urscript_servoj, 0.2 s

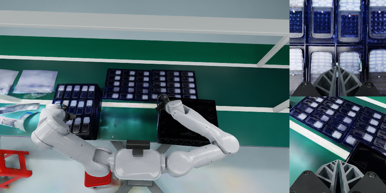R joints -2 -18 7 -129 127 48 -45, 418 -135 279, 53 29 -80, 48 -88 0, 0. L joints 108 58 -47 -102 -125 22 -27, 298 507 209, 21 2 -98, 5 -100 0, 3. Camera -80 -26 1338, 46 1 -89, 3 -100 1
servoj([-0.0393, -0.3159, 0.1308, -2.2464, 2.2218, 0.8460, -0.7871]) # right
rq_move(255) # right
servoj([1.8872, 1.0042, -0.8232, -1.7883, -2.1882, 0.3796, -0.4671]) # left
rq_move(247) # left

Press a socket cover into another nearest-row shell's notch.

servoj([1.8972, 0.9861, -0.8072, -1.7657, -2.2194, 0.3977, -0.4547]) # left
rq_move(255) # left
